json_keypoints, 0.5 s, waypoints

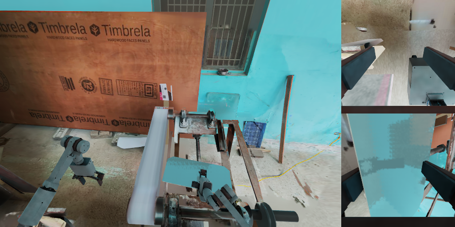R 611 -144 705, 71 1 -70, 70 -16 70, 77. L 532 400 773, 4 1 -100, -2 -100 -1, 78. Base. Camera 112 -3 1541, 80 3 -60, 3 -100 0
{"right": {"points": [525.5, -145.4, 789.0, 577.0, -136.0, 670.7, 644.4, -151.7, 738.4]}, "left": {"points": [527.3, 399.0, 893.2, 530.7, 350.6, 773.0, 532.4, 448.7, 773.5]}, "base": [0.0, 0.0, 0.000]}

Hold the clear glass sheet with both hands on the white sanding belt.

{"right": {"points": [527.5, -142.2, 800.0, 585.4, -134.2, 684.4, 649.5, -149.7, 756.9]}, "left": {"points": [526.9, 398.6, 893.9, 530.9, 350.4, 773.6, 532.4, 448.5, 774.4]}, "base": [-0.5, -0.3, 0.001]}
